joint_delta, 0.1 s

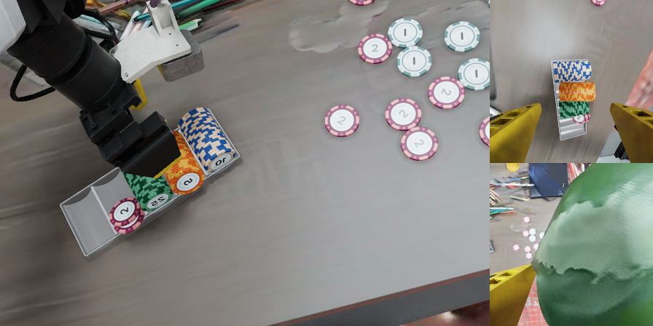R joints -14 77 98 -82 -5 -11, 279 -364 314, 47 -2 -88, -3 -100 1, 94. L joints -18 117 94 -73 17 54, 331 156 90, -19 -25 -95, -92 -31 26, 94. Camera 8 -9 688, 39 12 -91, -20 -96 -21

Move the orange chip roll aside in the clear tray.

L496496477535496495501
